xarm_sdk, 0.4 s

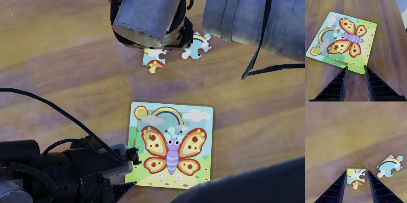R 420 -49 15, 13 -5 -99, -32 -95 0, 47. L 215 56 16, -2 -68 -73, -100 0 4, 39. Camera 149 33 888, 20 -5 -98, -26 -97 0
right.set_servo_cartesian([420.4, -48.9, 14.8, 179.8, -8.3, -18.9])
right.set_gripper_position(385)
left.set_servo_cartesian([215.3, 56.2, 16.1, 177.3, -43.0, -88.0])
left.set_gripper_position(320)

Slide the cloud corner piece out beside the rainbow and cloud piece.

right.set_servo_cartesian([416.7, -50.7, 19.8, 179.6, -8.3, -18.9])
right.set_gripper_position(377)
left.set_servo_cartesian([214.9, 61.0, 11.3, 177.0, -42.0, -87.7])
left.set_gripper_position(323)
